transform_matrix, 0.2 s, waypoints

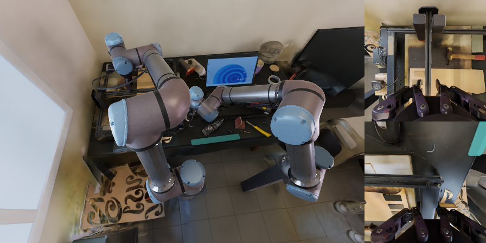R 352 392 73, 1 50 -87, -100 0 -1, 47. L 549 597 210, -1 0 -100, 100 0 -1, 46. Camera -154 377 952, 50 -7 -87, -12 -99 1
right matrix: 0.003 -1.000 0.006 0.352 -0.866 0.001 0.500 0.392 -0.500 -0.007 -0.866 0.073; gripper: 0.047
left matrix: -0.001 1.000 -0.005 0.549 1.000 0.001 0.001 0.597 0.001 -0.005 -1.000 0.210; gripper: 0.046

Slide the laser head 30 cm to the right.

right matrix: 0.003 -1.000 0.006 0.352 -0.867 0.000 0.499 0.392 -0.499 -0.006 -0.867 0.073; gripper: 0.006
left matrix: -0.001 1.000 -0.003 0.549 1.000 0.001 0.002 0.597 0.002 -0.003 -1.000 0.217; gripper: 0.047
